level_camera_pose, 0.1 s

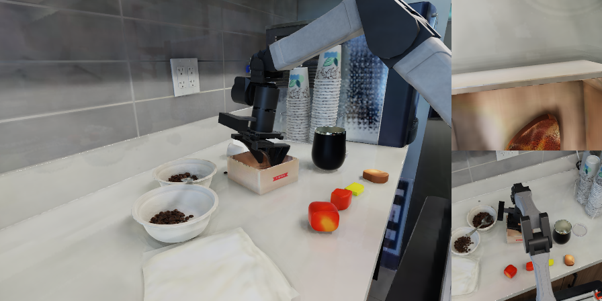R 104 243 628, -17 99 -4, -48 -5 87, 66. Camera 280, -1 31 95, 100 4 0
R526561407483599496452495587066

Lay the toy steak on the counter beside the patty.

R526564406486599495452498587067
